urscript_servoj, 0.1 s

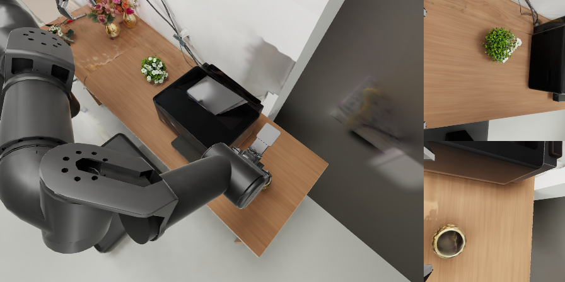R joints -54 -114 85 -106 -86 24 11, 295 -598 191, 50 3 -87, 6 -100 0, 106. L joints -25 110 -47 -130 46 4 -46, 285 289 258, 5 -59 -81, -100 -9 0, 107. Camera 12 -648 863, 33 27 -90, 69 -72 4
servoj([-0.9495, -1.9872, 1.4852, -1.8464, -1.5016, 0.4179, 0.1981]) # right
rq_move(1) # right
servoj([-0.4365, 1.9268, -0.8227, -2.2630, 0.8092, 0.0724, -0.8028]) # left
rq_move(0) # left

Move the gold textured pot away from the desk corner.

servoj([-0.9412, -1.9237, 1.5438, -1.7144, -1.4938, 0.3547, 0.2370]) # right
rq_move(0) # right
